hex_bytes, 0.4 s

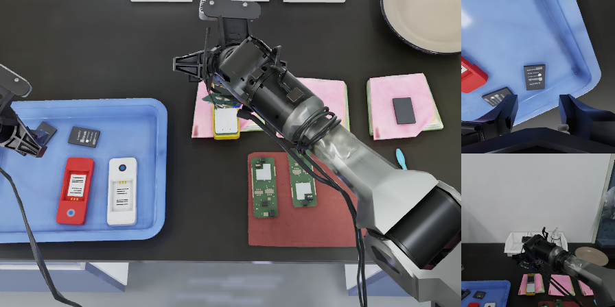R -17 680 429, -15 82 56, -99 -15 -5, 61. L -365 781 368, 13 91 38, -84 -10 53, 51. Camera 854, -1 93 38, 100 1 0

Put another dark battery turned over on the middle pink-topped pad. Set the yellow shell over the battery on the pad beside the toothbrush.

80080080080080080044985380387083782B7FD628
